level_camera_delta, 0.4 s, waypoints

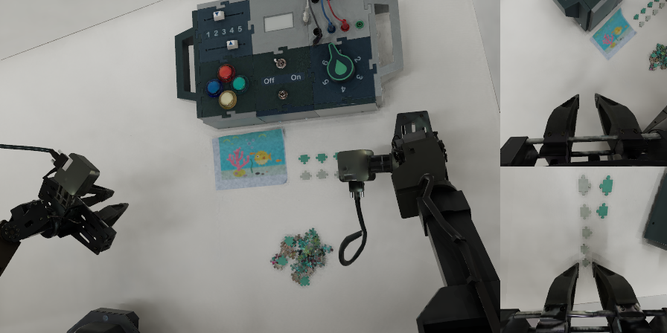R 34 836 60, 0 100 2, -6 -2 100, 23. L -465 722 0, 23 94 24, 78 -3 -63, 30. Camera 859, -29 95 7, 96 29 0

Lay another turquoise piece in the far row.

R492485496501503501499 L500500500500500500501
